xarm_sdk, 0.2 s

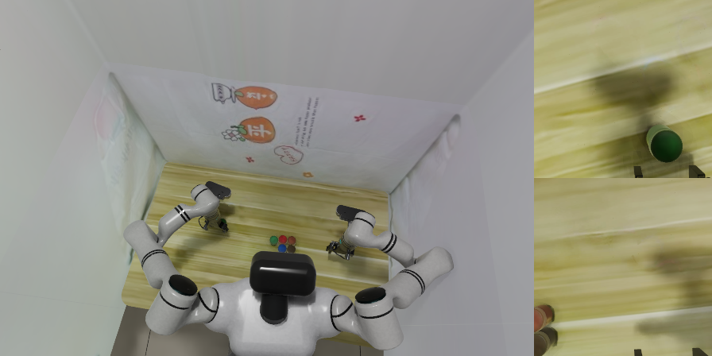R 223 -234 112, -1 0 -100, -18 -98 0, 56. L 311 233 48, 0 0 -100, -34 -94 0, 53. Camera -45 16 1280, 43 2 -90, 6 -100 0
right.set_servo_cartesian([222.7, -234.2, 111.6, 179.9, 0.3, -10.3])
right.set_gripper_position(744)
left.set_servo_cartesian([310.8, 233.5, 48.1, -180.0, 0.2, -20.0])
left.set_gripper_position(706)

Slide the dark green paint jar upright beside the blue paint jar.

right.set_servo_cartesian([222.9, -234.4, 111.4, 179.8, 0.3, -10.3])
right.set_gripper_position(746)
left.set_servo_cartesian([325.7, 224.6, 34.9, -179.8, -0.3, -20.0])
left.set_gripper_position(638)
